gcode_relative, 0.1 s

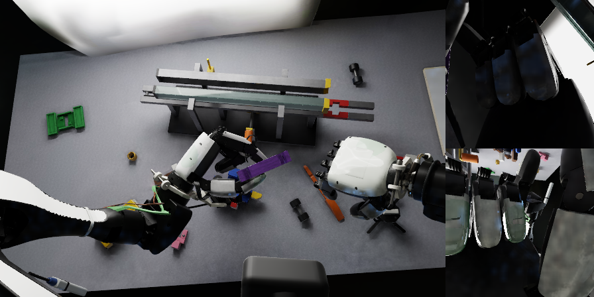R 258 -113 143, -66 40 -64, -54 -84 4, 29, tips 48 100 69, 50 47 74, 23 76 8, 36 74 -7, 49 74 -22. L 299 35 201, -12 -92 36, 98 -6 16, 10, tips 27 -97 61, 26 -60 64, 13 -81 3, 28 -79 -10, 44 -78 -23. Camera 142 22 852, 28 12 -95, 7 -99 -11

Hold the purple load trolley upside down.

T1 G91 G1 X0.0 Y0.0 Z0.0 A0.0 B0.0 C0.0 S35.4
T2 G91 G1 X3.1 Y1.9 Z-0.5 A-1.1 B1.2 C0.9 S0.0
